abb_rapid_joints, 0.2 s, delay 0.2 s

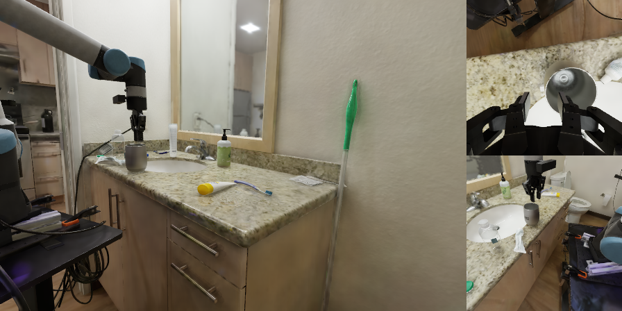R joints -219 -97 119 -112 -93 181, 396 -168 147, -3 -4 -100, 64 77 -5, 36. Camera -440 -732 230, 97 20 -15, 21 -98 3
MoveAbsJ [-219.2,-97.1,118.6,-111.5,-93.1,180.7], vmax, fine, tool0;
g_MoveTo 36.3;

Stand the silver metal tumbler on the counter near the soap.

MoveAbsJ [-219.3,-95.5,121.5,-115.9,-93.1,180.6], vmax, fine, tool0;
g_MoveTo 36.2;
